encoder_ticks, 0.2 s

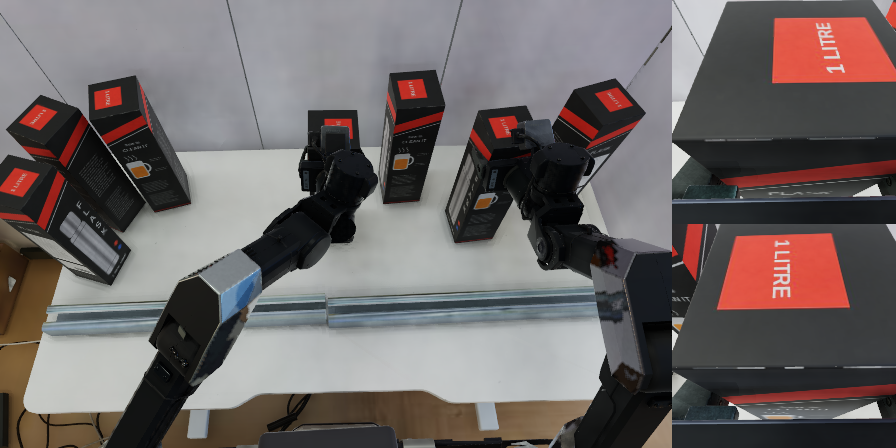R joints 2 114 -61 -32 5 -1, 515 -306 254, 94 10 -33, 11 -99 0, 84. L joints -43 143 -119 0 41 -15, 521 -12 257, 95 1 -30, 0 -100 -4, 84. Camera 21 -11 891, 49 0 -87, -3 -100 -1
2066,3349,1355,1680,2106,2034,84,1556,3670,693,2053,2514,1882,84

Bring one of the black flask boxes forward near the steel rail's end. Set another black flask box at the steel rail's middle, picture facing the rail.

2066,3335,1352,1658,2106,2034,78,1556,3656,693,2036,2514,1882,77
